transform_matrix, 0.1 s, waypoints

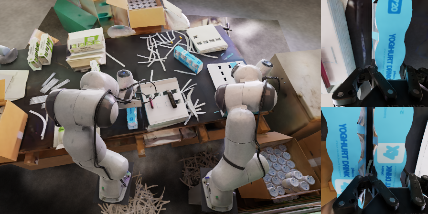R 576 -508 78, 0 0 -100, 97 24 0, 56. L 426 268 84, -1 1 -100, -21 98 1, 53. Camera -172 43 1151, 50 2 -87, 7 -100 2
right matrix: -0.242 0.970 -0.002 0.576 0.970 0.242 0.004 -0.508 0.004 -0.001 -1.000 0.078; gripper: 0.056
left matrix: -0.978 -0.207 -0.009 0.426 -0.207 0.978 0.009 0.268 0.007 0.010 -1.000 0.084; gripper: 0.053

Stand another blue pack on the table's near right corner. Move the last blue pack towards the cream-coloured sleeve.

right matrix: -0.254 0.967 -0.005 0.577 0.967 0.254 0.001 -0.508 0.003 -0.005 -1.000 0.104; gripper: 0.066
left matrix: -0.977 -0.211 -0.003 0.429 -0.211 0.977 -0.002 0.266 0.003 -0.001 -1.000 0.079; gripper: 0.065
